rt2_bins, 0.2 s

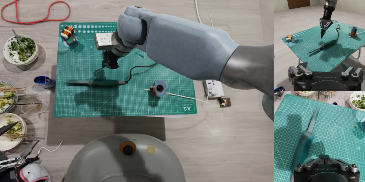R 484 102 332, -11 41 -91, 96 27 1, 0. L 233 320 444, 64 -58 -50, -67 -74 0, 90. Camera 293 7 989, 13 -7 -99, -1 -100 7

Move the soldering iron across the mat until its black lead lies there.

0 119 124 143 127 128 111 164 128 128 128 128 128 128 34
